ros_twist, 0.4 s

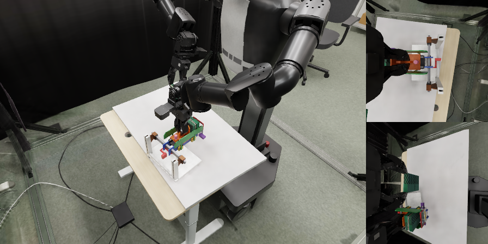R 279 -191 244, 29 1 -96, -3 100 0, 61. L 374 12 152, 3 0 -100, 16 -99 0, 8. Camera 788 645 964, -40 -59 -70, -83 56 0

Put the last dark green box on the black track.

right_twist: {linear: {x: 0.000, y: 0.117, z: -0.004}, angular: {x: 0.02, y: -0.01, z: 0.11}}
right_gripper: {position: 0.020}
left_twist: {linear: {x: 0.000, y: 0.000, z: 0.000}, angular: {x: 0.00, y: 0.00, z: 0.00}}
left_gripper: {position: 0.000}
